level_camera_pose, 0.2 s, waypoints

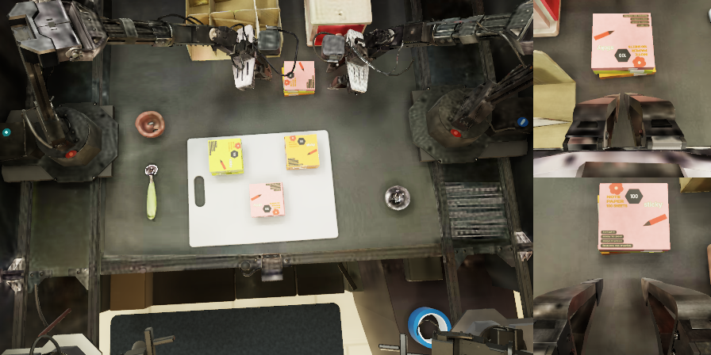R 165 964 455, -51 86 -1, -1 1 100, 40. L 6 965 469, 61 79 -2, -1 -1 -100, 4. Camera 1002, 0 98 20, 100 0 0
R541741364449586499499501600040 L501741367561579498499499400004

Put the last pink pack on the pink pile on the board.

R536741364449586499499501600040 L506742368561579498500498400003
